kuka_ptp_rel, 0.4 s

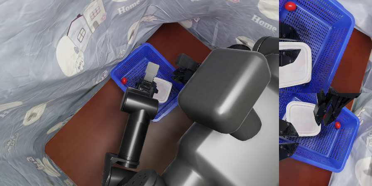R joints 41 -26 9 -143 -18 61 -9, 222 -179 199, 47 15 -87, 35 -94 3, 13. L joints -18 18 -61 -105 7 66 -13, 294 -87 141, 19 -44 -88, -93 -37 -1, 19. Camera 122 172 1273, 15 -16 -98, -73 -68 0

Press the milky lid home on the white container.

R: GRIP(11.8)
L: PTP_REL {A1 3.76, A2 -0.39, A3 -0.89, A4 -3.65, A5 -0.88, A6 1.80, A7 3.60}
L: GRIP(1.4)
